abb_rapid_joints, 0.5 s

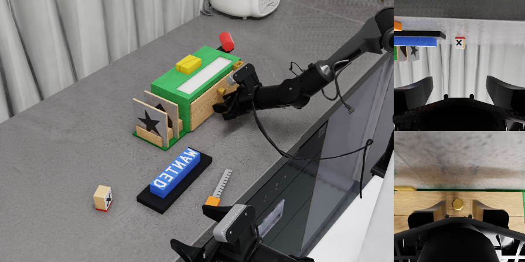R joints 37 105 -51 62 -31 -40, 429 -116 37, 87 5 -49, -6 100 -1, 42. L joints 0 0 1 8 12 -9, 184 303 105, 99 2 -14, -2 100 -3, 89. Camera -188 752 806, 49 -60 -63, -78 -63 0
T_ROB_R: MoveAbsJ [37.2,104.6,-50.6,61.7,-30.9,-40.5], vmax, fine, tool0;
T_ROB_R: g_MoveTo 42.4;
T_ROB_L: MoveAbsJ [-0.2,-0.3,1.5,7.5,11.7,-9.2], vmax, fine, tool0;
T_ROB_L: g_MoveTo 88.6;

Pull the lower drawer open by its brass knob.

T_ROB_R: MoveAbsJ [36.6,105.1,-50.6,60.7,-30.6,-38.6], vmax, fine, tool0;
T_ROB_R: g_MoveTo 0.0;
